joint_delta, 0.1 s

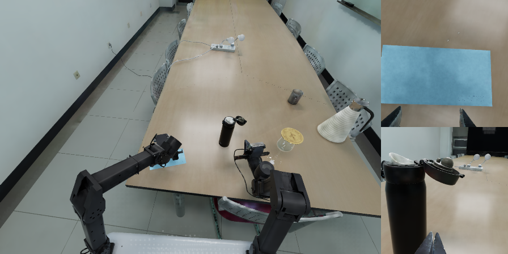R joints -8 110 36 81 -19 2, 471 -312 156, 97 20 10, 20 -98 0, 0. L joints -38 107 86 -42 -28 -46, 400 99 119, 57 12 -81, 25 -97 3, 51. Camera -61 -41 860, 66 2 -75, 4 -100 1

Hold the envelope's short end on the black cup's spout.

L500542542460509488499
